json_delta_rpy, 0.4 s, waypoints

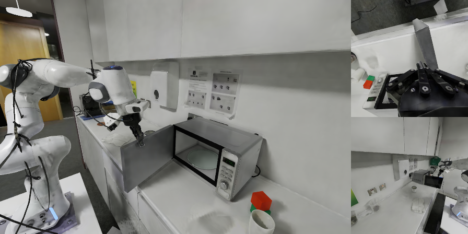R 372 -255 247, 26 -6 -96, 18 98 -2, 0. Camera 97 -789 571, 64 71 -31, 75 -66 3

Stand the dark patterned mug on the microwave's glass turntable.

{"arm": {"position": {"x": -31.9, "y": 60.0, "z": -14.3}, "rotation": {"roll": 0.7, "pitch": -1.7, "yaw": -1.2}}}
